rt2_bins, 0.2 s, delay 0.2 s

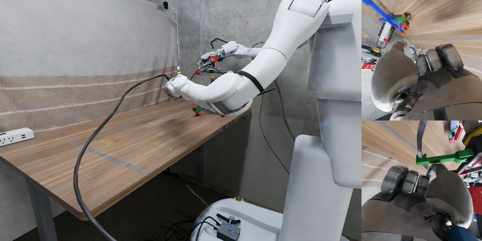R 607 -394 293, 4 38 -93, -98 -17 -12, 0, tips -41 -157 227, -41 -161 226, -20 -142 134, 1 -143 131, 21 -149 123. L 563 -62 180, -10 -75 -65, 99 -14 1, 11, tips -61 154 216, -61 173 216, -32 149 122, -11 151 120, 9 157 112. Camera -16 916 329, 50 -82 -27, -85 -52 0

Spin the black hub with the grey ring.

0 126 124 129 130 124 125 255 128 128 128 128 128 128 128 128 128 128 128 128 128 128 128 128 128 128 128 128 128 220 128 128 128 128 128 128 128 128 128 128 128 128 128 128 128
